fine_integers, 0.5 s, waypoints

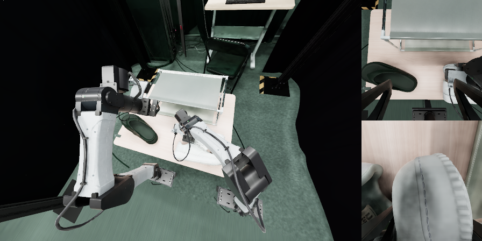R 271 91 66, 16 12 -98, 99 0 16, 66. L 274 276 316, 49 0 -87, 2 -100 1, 97. Camera 59 3 717, 40 23 -89, 27 -95 -13
27104,9112,6584,21795,22041,3098,6599,27413,27630,31559,30358,320,7976,9734

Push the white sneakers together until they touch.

27177,9142,6530,21805,22035,3118,7956,27440,27622,31562,30352,291,7984,9820
